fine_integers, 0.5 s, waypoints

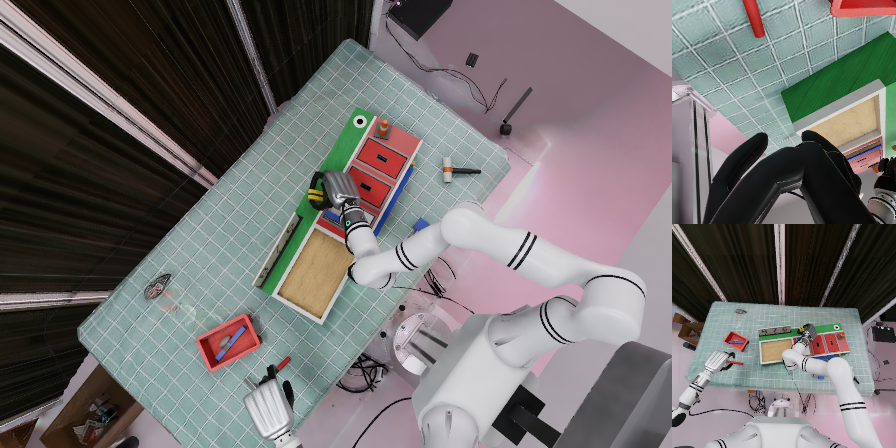R 552 -105 127, 66 56 -50, 63 -77 -3, 22, tips -22 92 120, -43 110 149, -31 77 82, -45 76 74, -65 69 67. L 322 277 164, 7 -60 -80, 92 -27 29, 28, tips 19 95 117, 46 117 143, 39 79 96, 49 70 65, 58 73 48. Camera 351 26 1123, 10 -11 -99, -77 -63 -1
55180,-10519,12720,-23141,-8013,-13162,2203,-2177,9236,11978,-4256,10952,14855,-3064,7659,8224,-4462,7619,7378,-6460,6945,6724,32189,27689,16401,21006,14297,-3903,2767,1907,9542,11720,4588,11691,14347,3938,7950,9553,4927,6951,6502,5829,7325,4826

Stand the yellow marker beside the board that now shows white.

55125,-10442,10979,-23154,-8027,-13177,0,-2182,9229,11992,-4257,10957,14856,-3064,7659,8223,-4462,7619,7377,-6455,6946,6715,32189,27691,16398,21010,14304,-3898,3444,1872,9584,11640,4586,11634,14329,3938,7950,9553,4913,6954,6480,5829,7325,4825
